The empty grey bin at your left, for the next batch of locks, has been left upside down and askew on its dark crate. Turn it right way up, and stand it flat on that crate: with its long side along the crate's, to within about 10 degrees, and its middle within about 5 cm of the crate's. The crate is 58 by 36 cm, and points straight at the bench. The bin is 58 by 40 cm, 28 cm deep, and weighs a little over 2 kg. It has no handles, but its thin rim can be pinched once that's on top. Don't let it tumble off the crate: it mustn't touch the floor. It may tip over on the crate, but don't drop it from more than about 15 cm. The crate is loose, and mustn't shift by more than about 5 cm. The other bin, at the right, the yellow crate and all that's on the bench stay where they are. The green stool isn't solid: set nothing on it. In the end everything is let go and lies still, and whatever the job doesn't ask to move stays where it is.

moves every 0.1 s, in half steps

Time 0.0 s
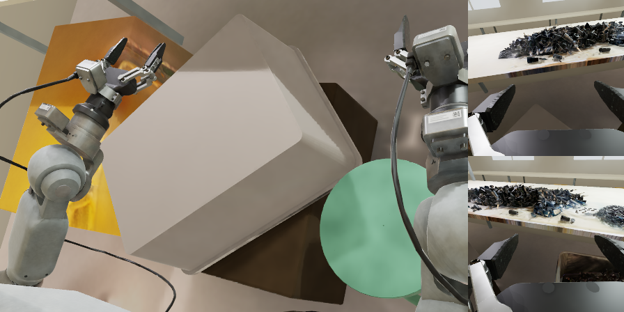C551 R474649347502525597600496499101e460666190 L344653382537527589592504460100e249664259

R479512500492494502500 L478512484495498497500
R459526502485488505500 L454524468487496493500
R447528504485484505500e549456497 L443528459485496492500e438438448
R467514502490490503500e549450489 L465514475492498496500e440434481
R471524501488492502500 L463516476494498500500
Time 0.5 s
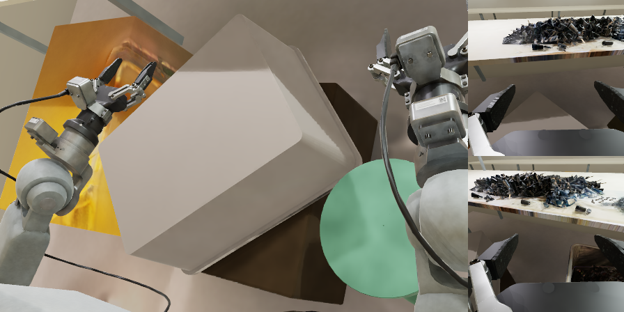C551 R467653347493534594600500507101e467660190 L335657376537533587592497462100e241656252

R456530501485488505500 L455524464488496495500
R446530502483486505500e549450510 L445530459486494494500e460438439
R470516503490492503500e548442500 L467514475492498496500e463444470
R471522503490490501500 L465516475493498498500
R456534501485488505500 L454524466487496493500
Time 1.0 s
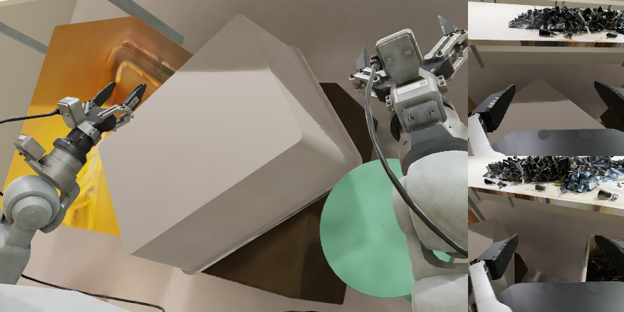C551 R457659347483544588598505516101e476650191 L325663369536539585593489465100e233645241

R451532503483486505500e544450526 L443530459485496492500
R471516503490492503500e544440513 L463516476492498496500e489464457
R475520501490492501500 L461518475491496499500e491462459
R456530501485488505500 L453524464488496495500
R449530504481484506500e532462542 L443530459486494494500
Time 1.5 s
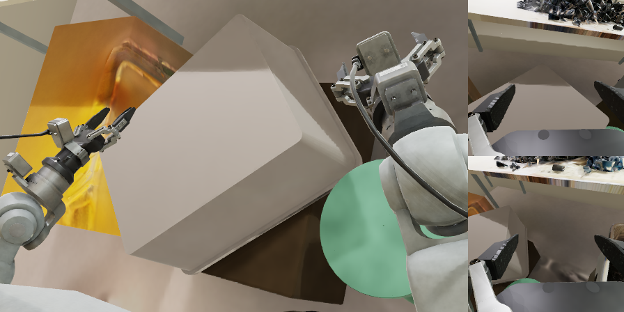C551 R446666348472553580596513525101e483642197 L314669361537546581593480469100e233638226

R471514503490490503500e533450525 L463518476491496497500
R476518503490492501500 L465516475492496496500e497464465
R456532501485488505500 L456524466487496493500e500454452
R445530505483486507500e524466551 L443534459484496495500
R449532504483486505500e530450556 L441534460486494494500
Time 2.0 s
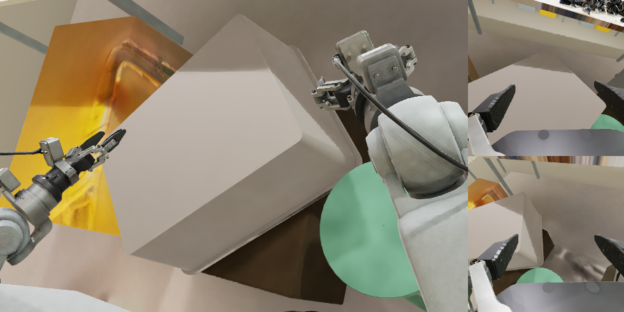C551 R434673348460561568592522534101e489634207 L304675352537552577592472474100e235631213

R451534505482486504500 L441536458486494494500
R449534505483486505500 L445536459486494494500e504446461
R445534507483484505500 L445536459486494494500e499440469
R443536505483484505500 L448538455484496495500
R447534506484486503500 L447536458484494495500
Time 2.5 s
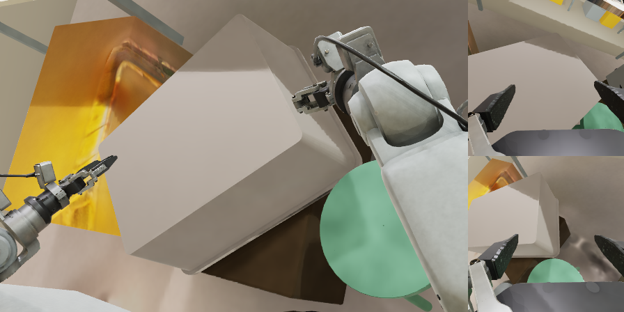C551 R418682348447569550584534542101e493625225 L291684340538560570591462483100e237619201

R447536506482486504500e503462577 L449536459486494494500
R445536505483484505500 L453538456485494492500e498444486
R447536506482486504500 L453538456483494493500e492436494
R447538506482486504500e488470581 L454540454484496495500
R445538507484486503500 L456538455486496494500
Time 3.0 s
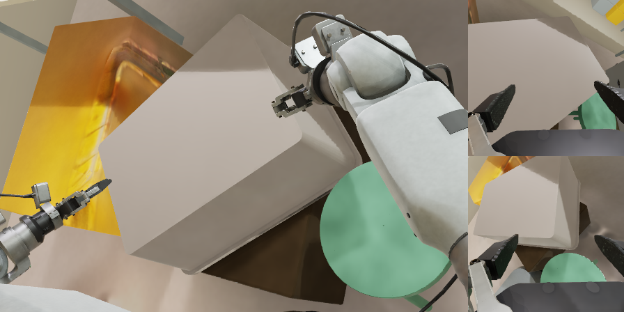C551 R402691349438572531576545547101e492618245 L280693329540566564588454492100e238609197

R446540509483486505500 L454540454484494495500e496456499
R470524503489492504500e484474555 L471524474491496497500e489456512
R475526506490494501500 L473524473491498497500
R458532507486488502500 L467530462487498493500
R439540505483484505500 L455540456484496495500
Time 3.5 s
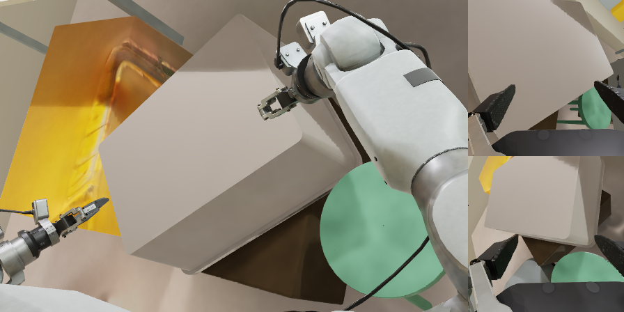C551 R389698349432572514568555549101e485616262 L272700321542570558586449500100e237602198

R471526509490492501500 L470526472491496497500
R473526508490494501500e467480554 L474524470491496497500e494478508
R456530506485490505500e451484572 L471530461487496493500e493474511
R447538506484486503500 L461538456486496494500
R473528508490492501500 L471526469489496497500
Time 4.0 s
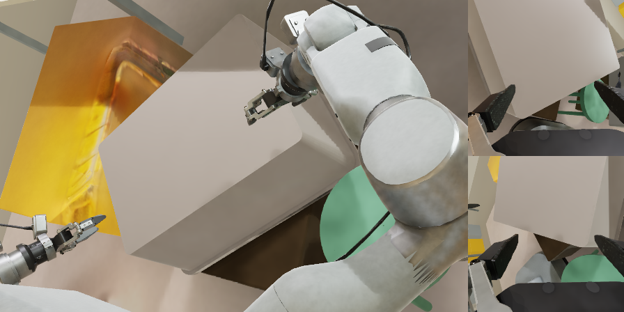C551 R378705350428570500561563548101e475614278 L266706313543573553584446507100e237598199

R482524508492494500500 L478522476491498497500
R478524503492494500500e459484544 L483520478492498496500
R476520503492494500500e458482545 L478520477492498496500
R485516507494496500500 L485516480492498496500
R492516507496498499500 L486514483495498497500
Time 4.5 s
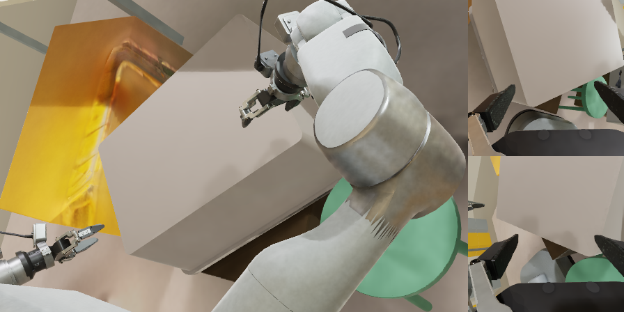C551 R371709351427568491557568546101e465613288 L261711308545575549581443513100e236597200

R490512503496498501500e470486526 L491510486
R490512501496496501500e467478529 L492510488496500499500e495488510
R497512503 L493510490e493488513
R494510506497498499500 L491510490496500499500
R490508503e467488523 L490508488
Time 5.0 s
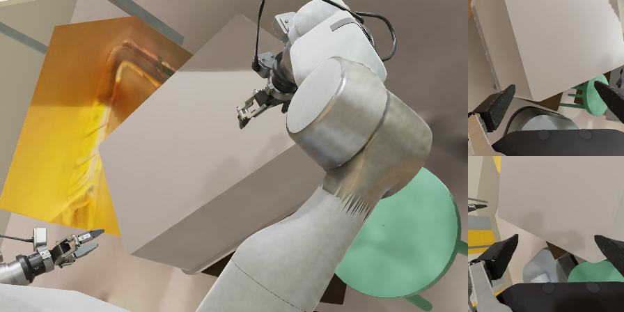C551 R367711351426566487555570545101e459611292 L259713305545576547581443515100e235595202

R494508502e474484519 L496506493
R506506500 L499504496
R505500503
hold
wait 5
R521516508 L516526503
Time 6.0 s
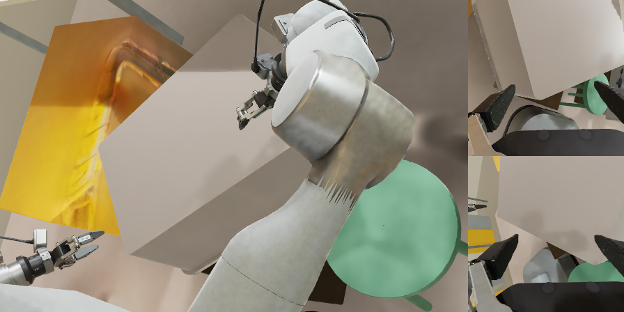C551 R368712351427567487555570546101e456609295 L259715305545576546581443515100e234596202

R541534518498498501500 L530550509
R536532514 L526538509
R532536515 L521538508
R532540515e473522513 L521552512
R529560512e466536513 L521556508
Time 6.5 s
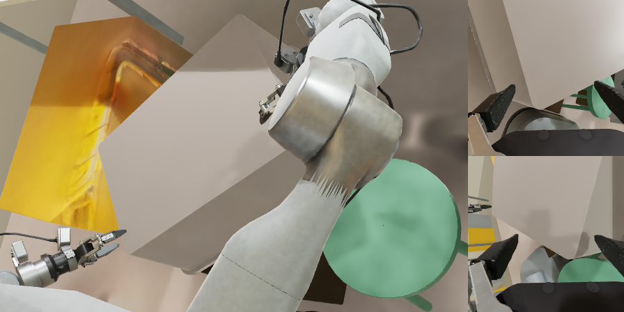C551 R375719354426566486554571546101e452614296 L264725307545576546581443515100e232603207

R521570506 L510552505
R507570502 L501552502
R503568501 L499550503
R503542501 L499530503
R492516494 L510508505
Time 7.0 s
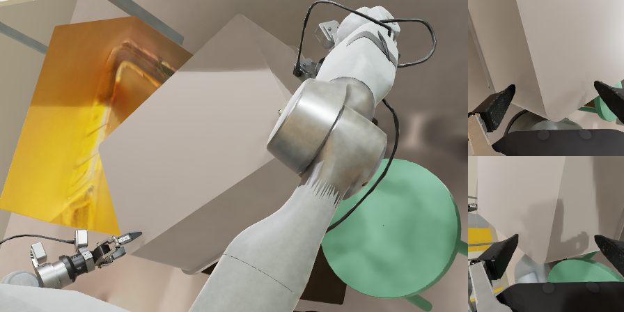C551 R377734355427566486555570545101e444626297 L266736307545576546581443515100e230610212

R478500490 L520494510
R468492485 L527488512
R469490487 L530488514
R472490490 L528486514
R474490491 L532482515
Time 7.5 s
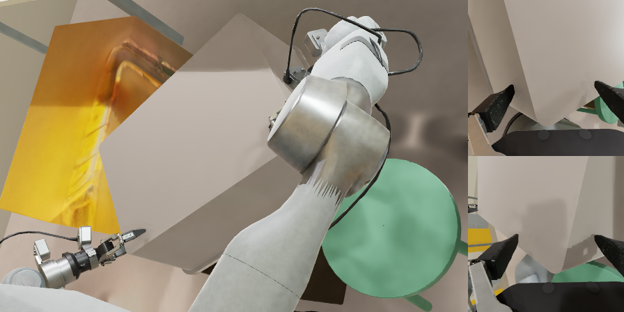C551 R372734352427567486555570545101e446624297 L269736308543578545582445516101e230610212

R479490492 L532480515
R481490491 L530480516503500495500
R476488489 L533478517503500495500
R471488488 L535476518505502494500
R466486486 L540474521506504492500
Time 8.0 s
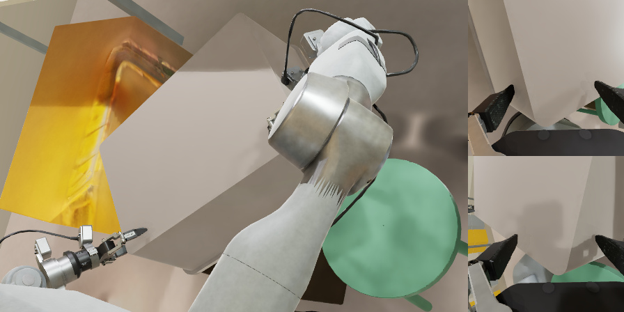C551 R372734352429569487558568546102e447622297 L269736308542579545582446519101e230610212

R462484485498498507500 L543474522506504492500
R464484484498498507500 L543474522506502492500
R464484486498498507500e492494507 L540474521506504492500
R464484486497498509500e489496506 L540472521506504492500
R465486484497496509500 L540474521506504492500
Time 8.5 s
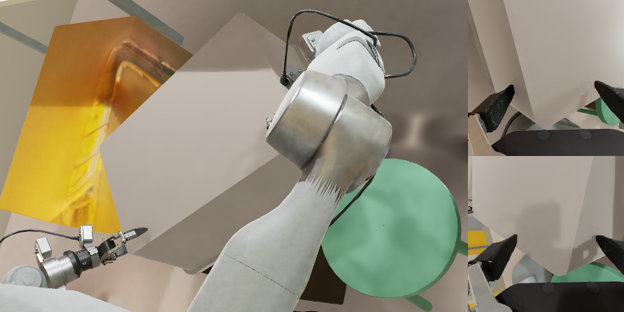C551 R372734353429570489559567546103e448621297 L270736309541580545582447519101e230611212

R465484484497496509500 L540474521506504492500
R464484484496496508500 L540474521506504492500
R464484484496496508500 L540474521506504492500
R464484484496496508500 L540472521506504492500
R465486484497496509500 L540472521508504491500
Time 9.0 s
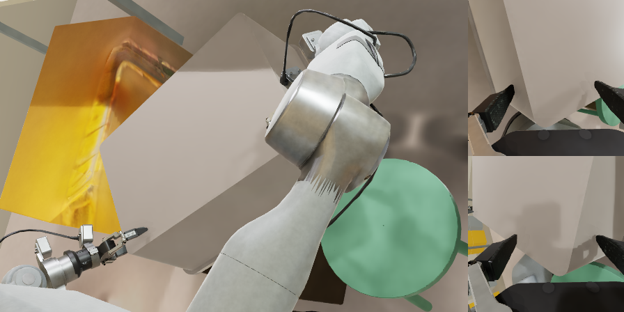C551 R372734353429570488559567546103e447620298 L270736309541580544583447519101e230611212

R465486484497496509500 L540472521508504491500
R465486484496498508500 L540474521508504491500
R465486484496498508500 L540474521506504492500
R464484484497496509500 L540472521506504492500
R464484484497496509500 L540474521506504492500
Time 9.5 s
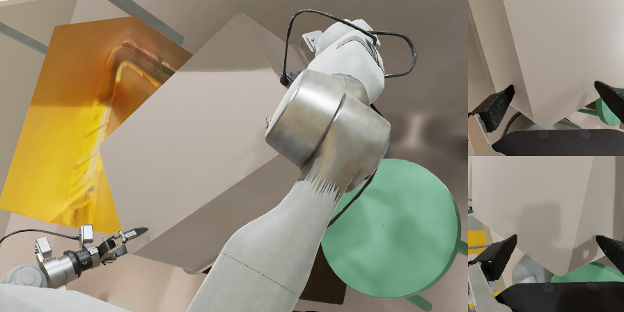C551 R372734353429570488559567546103e447620298 L270736309541580544583447519101e230611212

R465486484497496509500 L540474521508504491500
R464486484496496508500 L540474521508504491500
R464486484496496508500 L538472522508504491500
R456482480496496508500 L548466525505504490500
R446478475497498509500 L555462529505504490500
R447464479497498509500 L553452529508504491500
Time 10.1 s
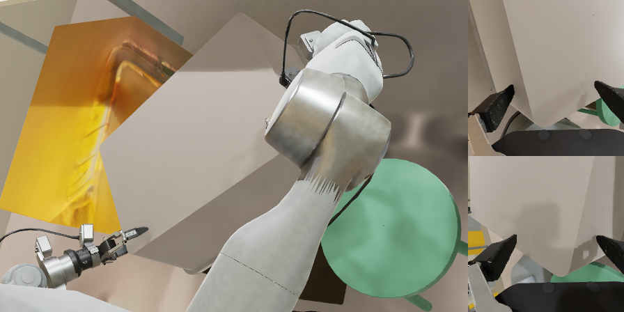C551 R372734353431571489560565546104e448619297 L270736309540581544583448520101e230610212

R448452481495496512506 L551442530510506491500
R447452479495496512500 L549444531509506489500
R447460473495498512500 L548450531508508487500
R455466456495500512500 L550454524508512487500
R459466444496502514500 L550456520510514486500
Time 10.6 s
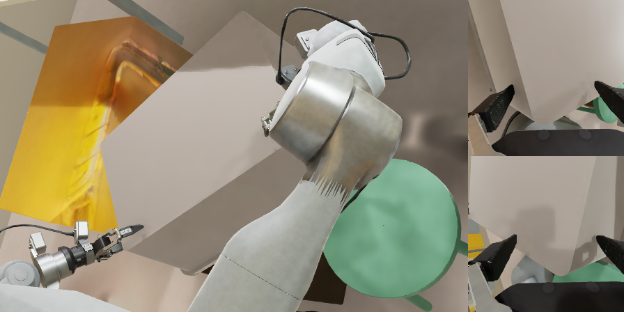C551 R373730351431572492562564545104e453614296 L270732309542580543583447517101e230608212

R461464429494504514500 L547458515510516486500
R461462422494504514500e541470477 L545458511508516487500e488478523
R460460420494504514500e539468477 L545458511507516487500e486476528
R463466417493504513500 L548460512508518487500
R465468417493504513500 L548460512508518485500
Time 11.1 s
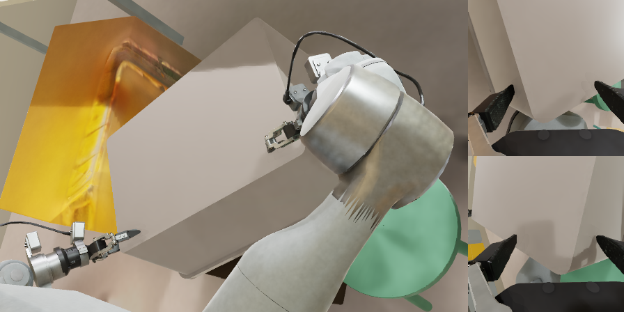C551 R376727340429571500565565538104e465608288 L270730307548579539583445508101e228604215

R463468417493504513500 L548462512508516485500
R464466419495506512500 L548462514508518485500
R465466421495506512500 L548462514508518485500e488488529
R463466422495504512500 L548462514506518486500e488488529
R461466424496504514500 L548464512506518486500
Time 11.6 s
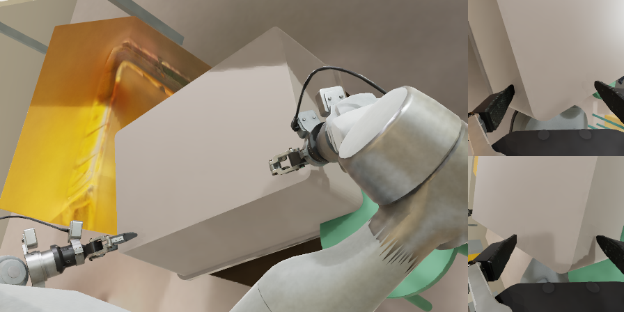C551 R380725327430571507569565531104e476605278 L271728306554577534582443499101e226601220

R462466426496504514500e534504456 L550464512506518486500
R462468426495504512500e534506454 L550464512506516486500
R461466430497504511500 L550464512506516486500
R460464433498504513500 L550464512506518486500
R462466432498504513500 L550464513505518484500
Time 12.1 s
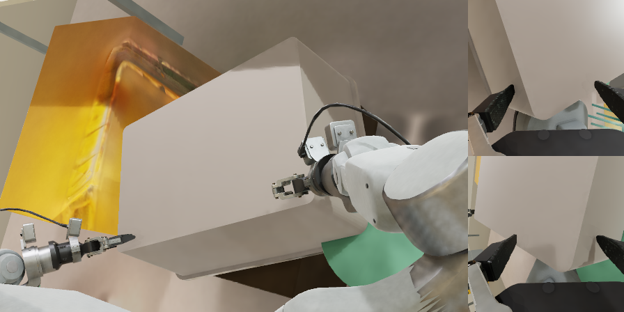C551 R382724316430570514571566524104e484605266 L271727306559576528580441489101e225601224

R462466432497504511500 L552466513505518484500
R462466432497504511500 L552466513503518484500
R459466437499504511500e522510455 L552466513503516484500
R458468452499500511500e514510470 L550466512504512486500
R456466459498498513500 L549468510504512486500
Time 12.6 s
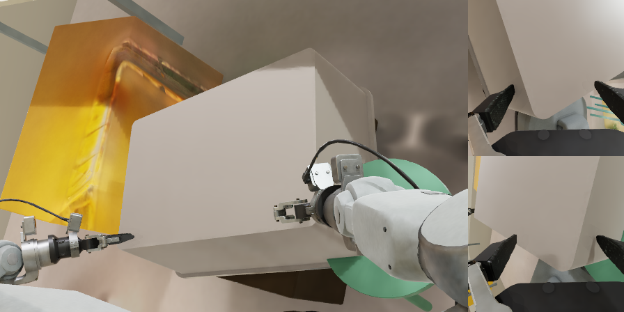C551 R383723306432570520573566518104e489605256 L272726306563574523578440482101e223601229

R459466465500500513500 L551466509504512486500
R458468461500500513500 L553468508504512486500
R456468461499498511500 L550468507503510484500
R459470465499498511500 L552468507503510484500
R459470465499498511500 L552468507504510486500
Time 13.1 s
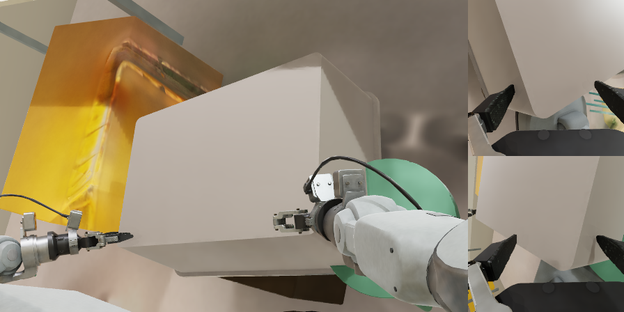C551 R384722302432570524573566514104e491605252 L272725307565574520576439478101e223601232

R460470466499498511500 L552470507502512487500
R459468469499496511500 L552468507502510485500
R459470475501494510500 L550470507502508485500
R456470480502494512500 L550470505504506486500
R457470484500494513500 L550470505504506486500
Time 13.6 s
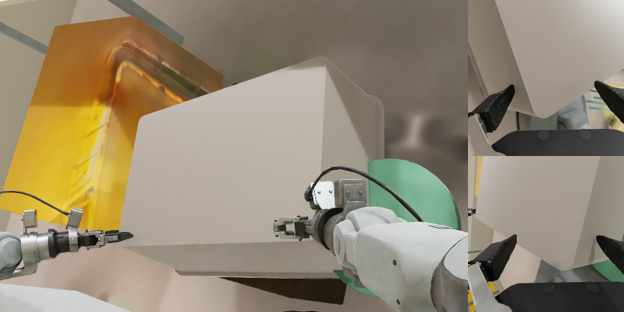C551 R384722300433570525574566513104e492606250 L273725307565573518575439477101e222601234

R459470484499494511500 L550470505502506487500
R460468485501494510500 L552470505502506487500
R458468486501492510500 L552470505502506487500
R458468486501492510500 L551470503502504487500
R458470486502494512500 L551470503502504487500
R458470488502494512500 L552470505502506487500
R458468488501494510500 L552470505502506487500
R458468488501494510500 L552470505502506487500
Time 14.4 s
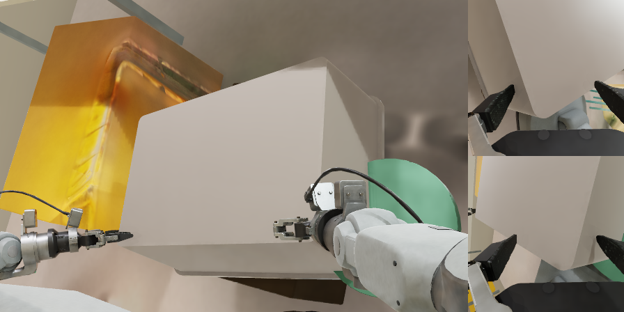C551 R384722299433570524574566512104e492605249 L272725307565574518575439477101e222600233

R458452486502494512500 L553456502504506486500
R457436482504492511500 L556442499504506486500
R458422480506492511500 L557428495506504486500
R459414477506492511500 L556422493506506486500
R460410479506492511500 L557418495506506486500
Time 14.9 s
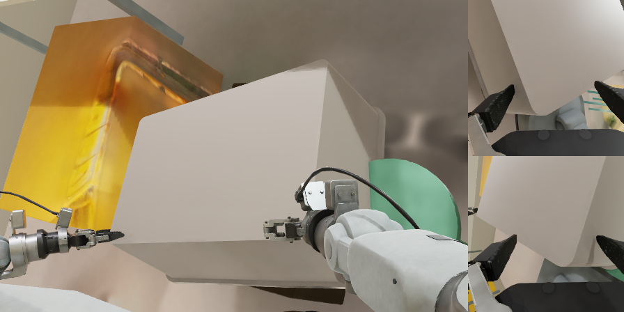C551 R384713298432569526573566514104e494602242 L272717307565573520576439476101e224598226

R460408481507494510500e513488441 L556418497508506485500
R461410483509494510500e512494438 L556418497508506485500
R460412485509492510500 L554420500508506487500
R460414492511492509500 L556422503510508486500e513498462
R463416495513492508500 L556424505510508486500
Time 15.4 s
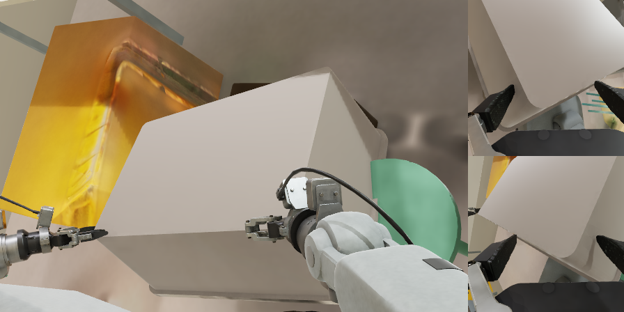C551 R384699298433568530574565519104e496599229 L273704307565572524576440473101e228595216

R463422497511492509500 L556426512510506486500
R463424501511492509500 L555430514510508486500
R463430503513492508500 L555434516510508486500
R463432503513490508500e500504481 L555436516512508486500
R464438505513490508500 L556440518512506486500
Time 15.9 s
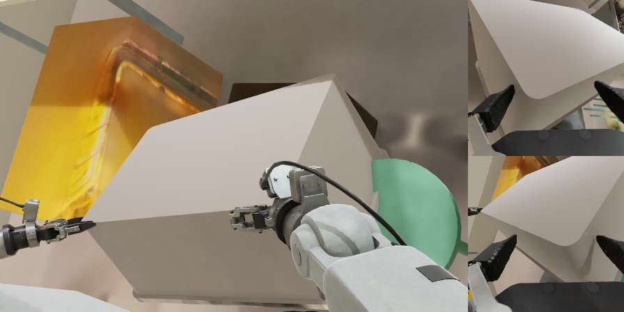C551 R384688303433565536574562526104e497598222 L273695311565570529576442470101e230595211

R464442507513492508500 L557442522512506486500
R464446507511492507500 L556446524510508486500
R463446510511490507500 L556448524510508486500
R463450510511490507500 L556450524510508486500
R463454510509490508500 L556452524510508486500
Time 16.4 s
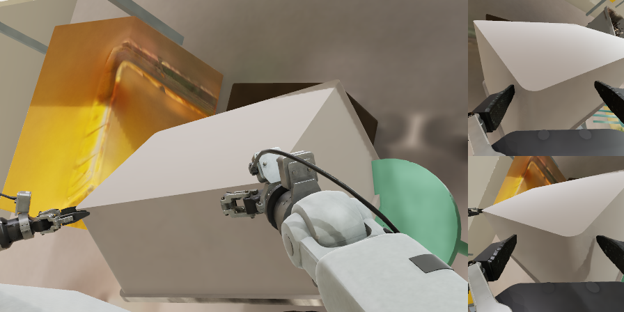C551 R384682309433562540574559532104e497597222 L273690316565568534576444467101e230596210

R465460501507490508500 L557458515508508487500
R464462499507490508500 L557458514508508487500
R463462497507490508500 L557458514507508487500e495496512
R464460499507492508500 L557456515507508487500e494494514
R465464494505492509500 L557462507507510487500
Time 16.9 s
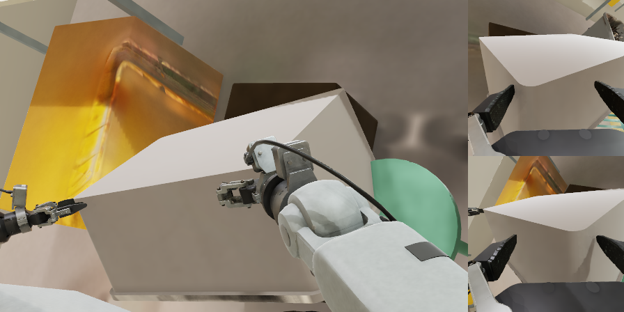C551 R383679313433561542574558534104e497597224 L273688320565567537576445466101e230596211

R467466494502490508500 L558464505506510486500
R465468494502490508500 L559464507504510486500
R465464496505490509500 L557462509505510488500
R463462495505490509500e500504506 L556460510507508487500
R462464491505492509500 L554462506506508486500
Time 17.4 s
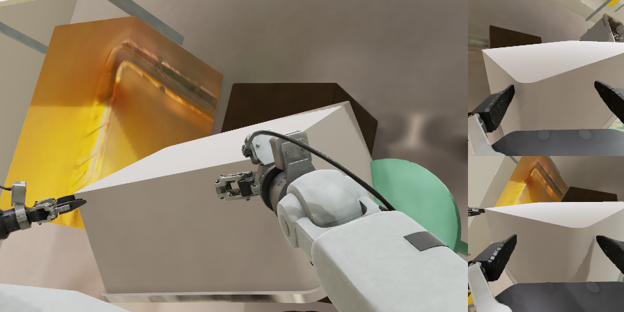C551 R384677316432560542574557536104e497597225 L273687322565567537576445465101e229596212

R465470488503492510500 L556464503504510486500
R465474482500492508500 L557466501504510486500
R463470482502492508500 L554466500505510488500
R500500500500500500500 L500500500500500500500
R500500500500500500500 L500500500500500500500
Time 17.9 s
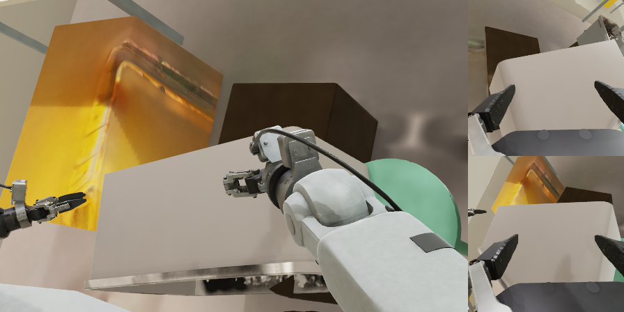C551 R386679316434561543575557534101e497597224 L275686322567565537575444464101e229596213

R507504502 L504496501
R512506505499502498514 L504496501
hold
hold
hold
R527514498505502496500 L477512488505496503500
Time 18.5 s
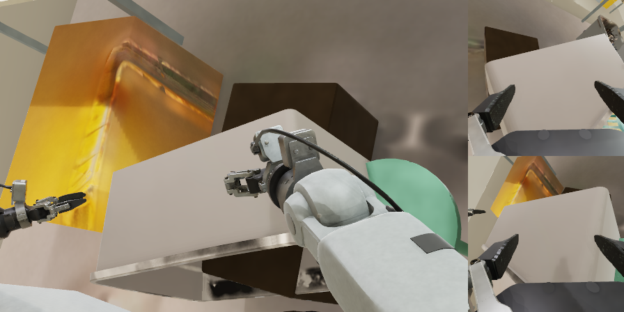C551 R388680317435562544576556534100e497597223 L275686322567565537574444464101e229596212

R553524496508504493500 L453526477508494504500
R567530492506508494500 L437538467508490504500
R544520493505506496500 L455528478506492505500
R541522491505504496500 L455526476506492505500e517518467
R552524492506504494500 L449528476508492506500e520528464
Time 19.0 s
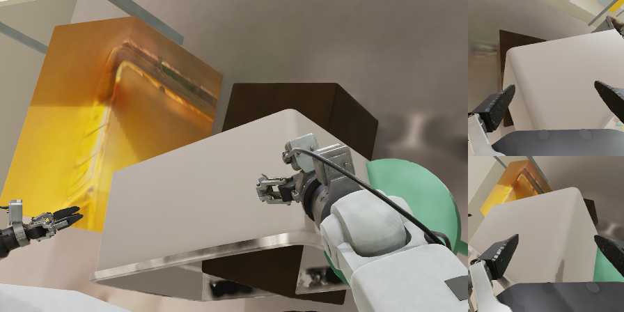C551 R401685315440562551580549535100e496600210 L263693316562564545579450464101e233598205

R567530492506508494500 L435536472508488504500
R544520494505504496500 L457524482507492502500
R544522493505504494500 L455526478506492505500
R554524491508506493500 L450530474508492506500
R565532488508508493500 L437538467510490505500e520530471
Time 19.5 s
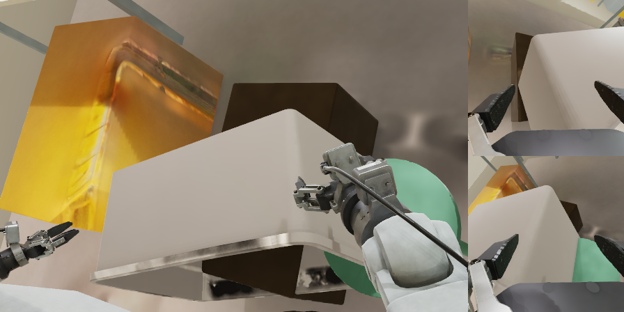C551 R415691314446561558584542534100e494602199 L251699310556563554583456466101e237602199

R543522491505504496500 L457526478505494503500e515526481
R532526482506504494500 L466530473508492504500
R533534471513504489500 L470536463514492506500
R534544460512504492500 L465548448514490506500
R519546452512504492500 L479548448514490506500
